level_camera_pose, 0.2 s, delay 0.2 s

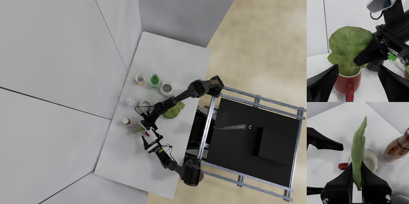R -69 1225 42, -50 70 -52, -68 6 73, 10. L -42 1222 0, -56 16 81, 80 -14 58, 77. Camera 1351, -1 98 18, 100 1 0
R483806261450570448432506573010 L490806250444516581580486558077

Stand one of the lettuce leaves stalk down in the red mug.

R483806260449569448432505573026 L490805250444516582580486558077
